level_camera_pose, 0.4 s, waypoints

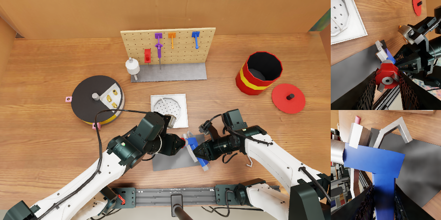R 113 739 89, -71 69 -14, 60 70 38, 28. L 35 675 117, 70 70 14, 71 -65 -28, 37. Camera 801, -1 94 34, 100 1 0
R528685272429569486560570538028 L509669279570570514571435472037

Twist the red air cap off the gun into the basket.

R528685272429569486560570540000 L508666279570569514569438461000
